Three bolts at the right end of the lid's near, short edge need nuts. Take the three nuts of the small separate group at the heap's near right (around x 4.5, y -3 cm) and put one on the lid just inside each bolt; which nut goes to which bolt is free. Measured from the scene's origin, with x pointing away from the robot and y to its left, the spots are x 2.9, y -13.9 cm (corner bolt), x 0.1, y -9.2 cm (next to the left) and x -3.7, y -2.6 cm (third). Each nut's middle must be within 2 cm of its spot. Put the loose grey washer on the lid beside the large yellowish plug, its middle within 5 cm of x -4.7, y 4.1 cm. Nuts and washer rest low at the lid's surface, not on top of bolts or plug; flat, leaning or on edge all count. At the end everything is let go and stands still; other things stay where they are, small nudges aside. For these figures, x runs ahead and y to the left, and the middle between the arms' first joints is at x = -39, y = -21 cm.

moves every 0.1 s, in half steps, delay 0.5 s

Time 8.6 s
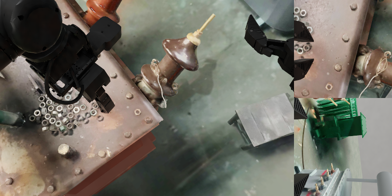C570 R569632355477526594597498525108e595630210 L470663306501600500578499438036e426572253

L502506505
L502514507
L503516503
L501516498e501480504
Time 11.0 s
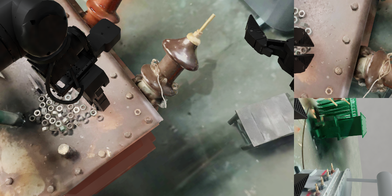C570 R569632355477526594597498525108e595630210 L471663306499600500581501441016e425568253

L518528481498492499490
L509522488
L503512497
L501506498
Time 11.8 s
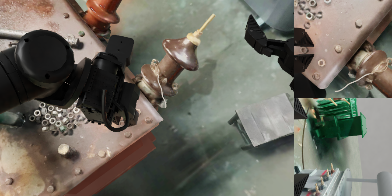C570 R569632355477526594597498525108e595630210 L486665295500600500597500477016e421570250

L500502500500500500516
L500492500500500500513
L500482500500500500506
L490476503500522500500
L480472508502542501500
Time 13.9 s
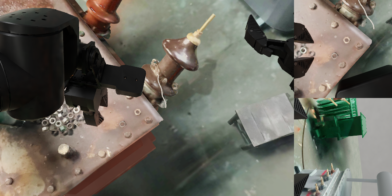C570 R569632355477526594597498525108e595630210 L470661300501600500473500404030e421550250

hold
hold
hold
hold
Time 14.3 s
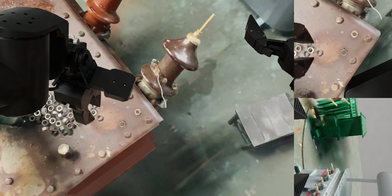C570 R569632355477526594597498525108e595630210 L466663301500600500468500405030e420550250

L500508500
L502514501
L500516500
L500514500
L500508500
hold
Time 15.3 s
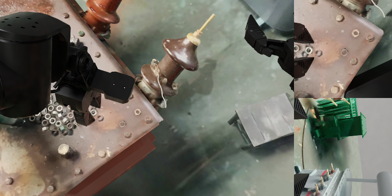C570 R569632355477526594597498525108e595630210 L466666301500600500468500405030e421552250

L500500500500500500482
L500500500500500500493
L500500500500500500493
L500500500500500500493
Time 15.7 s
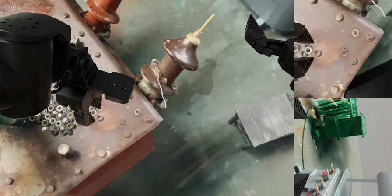C570 R569632355477526594597498525108e595630210 L466666301500600500468500405025e421552250

L500490500
L500482500
L504470476500516500490
L508464450500532500490
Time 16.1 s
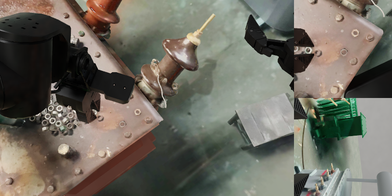C570 R569632355477526594597498525108e595630210 L466666301500600500468500405014e421551250

L512482426500550500490
L514500416500562500490
L511518429498544499490
L506526453498520499490
L502526477500508500490
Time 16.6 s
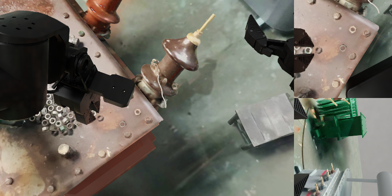C570 R569632355477526594597498525108e595630210 L467661296500600500457500409014e419549248

L500522487
L499512496
L499504497
hold
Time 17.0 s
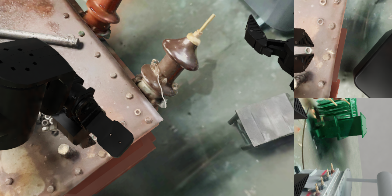C570 R569632355477526594597498525108e595630210 L469663284500600501432501427014e416546245

hold
L500502500500500500522
L500502500500500500522
L500492500500500500519
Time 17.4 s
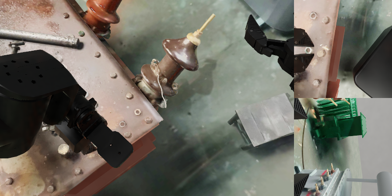C570 R569632355477526594597498525108e595630210 L469666282500600500431500428014e416547245

L500482500500500500508
L489464524500486500500
L477452547500472500500
L464460576502448501500
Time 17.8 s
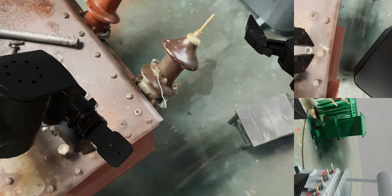C570 R569632355477526594597498525108e595630210 L469666282500600500431500428028e416547245

L461474584502428501500
L461486577502422501500
L465492572503424499500
L468496569501426498500
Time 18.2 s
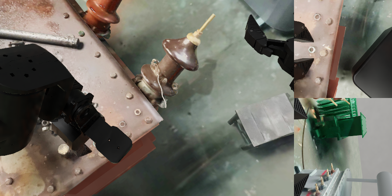C570 R569632355477526594597498525108e595630210 L467660285500600499438499422035e415546244

L467498569500424500500
L465500572502424501500
L465502574502424501500
L460510586500430500500
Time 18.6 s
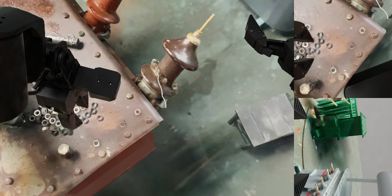C570 R569632355477526594597498525108e595630210 L459657301500600500488500401035e416548245

L455518594501438498500
L463526574501464498500
L472530547500488500500
L485528522
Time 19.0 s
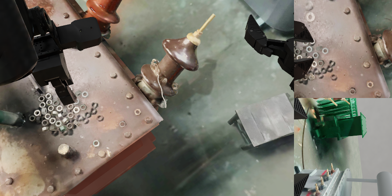C570 R569632355477526594597498525108e595630210 L451657315499600500543500410035e422553251

L490524509
L497512503
L502504501
hold
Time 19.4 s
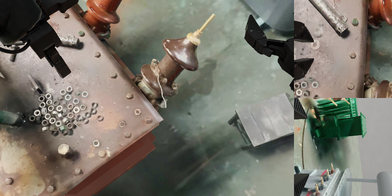C570 R569632355477526594597498525108e595630210 L444661330500600500566500425035e431560258

hold
L504504501
L506508502
L506508502
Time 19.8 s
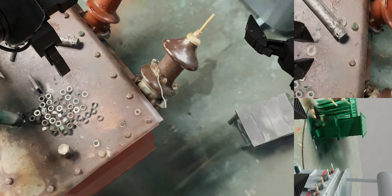C570 R569632355477526594597498525108e595630210 L443664331500600500566500425035e434563259

L501508503
L501508503
L500508500
L502508501
L502508501
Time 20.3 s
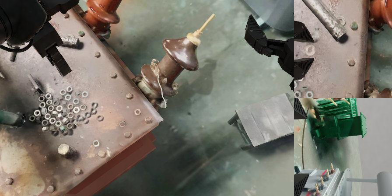C570 R569632355477526594597498525108e595630210 L443665332500600500566500425035e435564259

L502508501
L502510501
L500500500
L500500500
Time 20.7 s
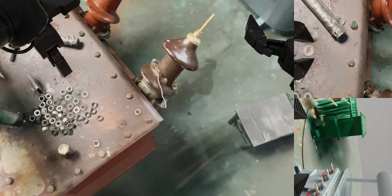C570 R569632355477526594597498525108e595630210 L443667332500600500566500425035e436565260

L500500500
hold
hold
hold
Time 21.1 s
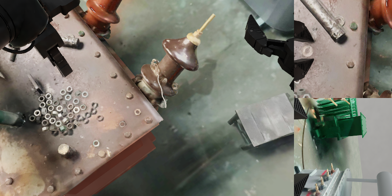C570 R569632355477526594597498525108e595630210 L443667332500600500566500425037e436565260

L500500500500500500477
L500500500500500500477
L500500500500500500482
L498502499500500500490
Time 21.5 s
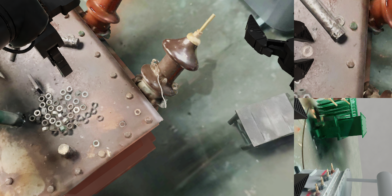C570 R569632355477526594597498525108e595630210 L443667332500600500566500425037e436565260

L498502499500500500490
L498502499500500500490
L501492498
L501484498
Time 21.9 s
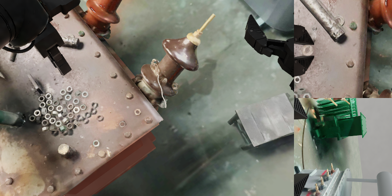C570 R569632355477526594597498525108e595630210 L444667332500600500566500425024e436565260

L514452490
L530422483500502500490
L557424455503508499490
L575440427503512499490
L575462399499516497490
L567476390501518498490
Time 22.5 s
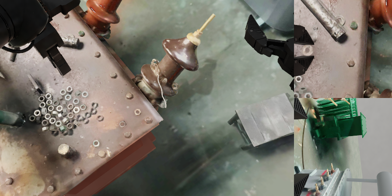C570 R569632355477526594597498525108e595630210 L444664330499600499567500425024e434562259

L546496380501516498490
L536508377499516496490
L517530376499510497490
L507544381498508499490e455512454
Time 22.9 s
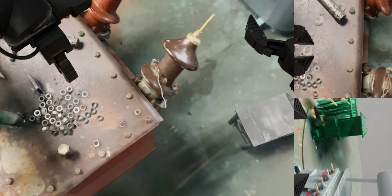C570 R569632355477526594597498525108e595630210 L456652317499600500561501421024e425555253

L501550415e473506469
L494550451
L497536478
L500526487
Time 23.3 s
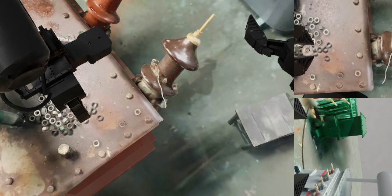C570 R569632355477526594597498525108e595630210 L462655293499600501554501416024e414556245

L501510498
hold
hold
hold
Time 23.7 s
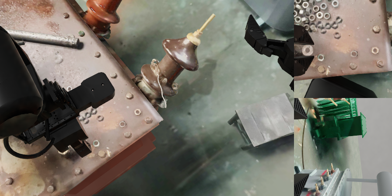C570 R569632355477526594597498525108e595630210 L462665280499600500552500415024e410559240

L502500501501500498514
L502500501501500498512
L501490498500500500509
L501482498
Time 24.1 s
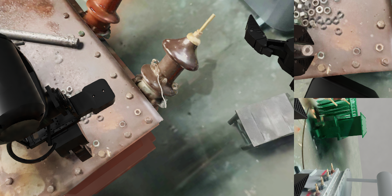C570 R569632355477526594597498525108e595630210 L462666280500600500552500415024e409561239

L507444505
L512410507e502440501
L530406517e515432512
L538420518
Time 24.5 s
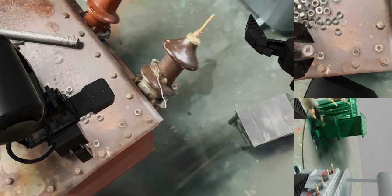C570 R569632355477526594597498525108e595630210 L462666279500600499552500415034e409559239

L524458511
L507484511
L499498504
hold
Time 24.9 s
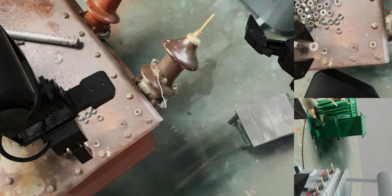C570 R569632355477526594597498525108e595630210 L465652280501600499553499415034e410553240

hold
hold
hold
hold
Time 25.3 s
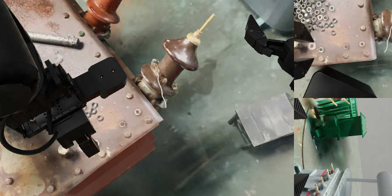C570 R569632355477526594597498525108e595630210 L468647281500600500552500415034e412548242

hold
hold
hold
hold
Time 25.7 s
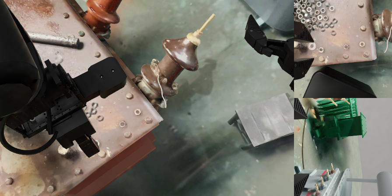C570 R569632355477526594597498525108e595630210 L468647281500600500552500415034e412548242

hold
hold
hold
hold
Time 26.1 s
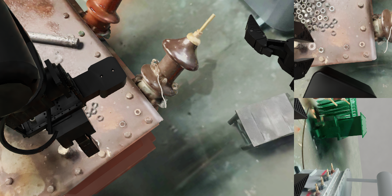C570 R569632355477526594597498525108e595630210 L468647281500600500552500415034e412548242

done
